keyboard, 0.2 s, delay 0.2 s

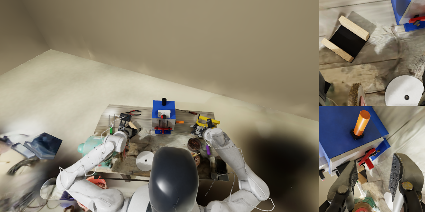R 277 935 574, -40 63 66, 36 77 -52, 41. L -176 837 517, 18 60 78, 98 -2 -21, 120. Camera 1106, 2 76 65, 100 -2 0

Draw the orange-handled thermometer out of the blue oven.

R> a11 f8 w19 k3 e6 j2 x1
